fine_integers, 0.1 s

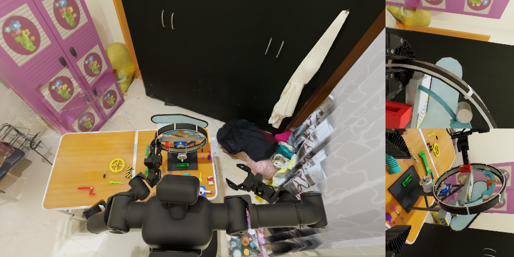R 301 -275 327, 61 75 -27, 78 -63 0, 105. L 482 176 336, 100 3 2, 2 -99 14, 15. Camera -142 -42 1521, 52 -1 -85, 2 -100 2
30098,-27476,32661,-19451,-9264,-14832,10520,48213,17621,33558,21338,1792,21895,1457

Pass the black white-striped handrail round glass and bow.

30072,-27480,32654,-19461,-9272,-14815,10481,48131,17712,33356,21416,1773,21858,0
